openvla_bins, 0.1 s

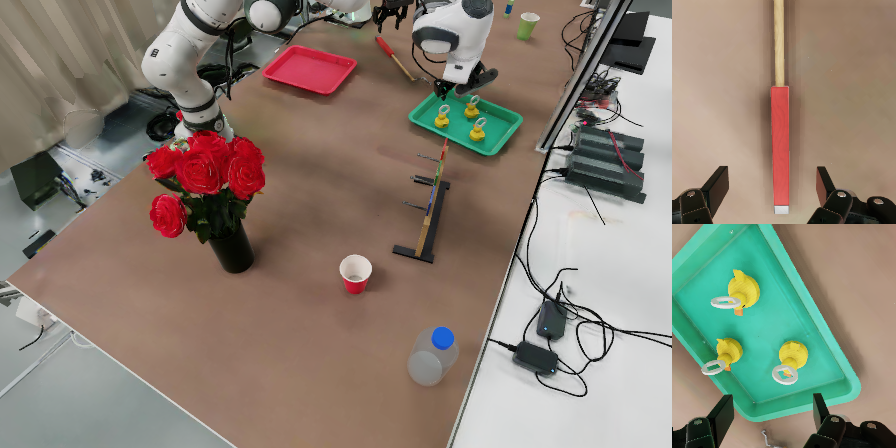R 366 -411 1148, 15 21 97, -90 43 5, 68. L 222 -825 1562, 0 54 84, -94 28 -17, 75. Camera 865, -3 -59 -81

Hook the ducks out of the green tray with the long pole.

128 128 128 128 128 128 198 128 132 133 128 128 128 218
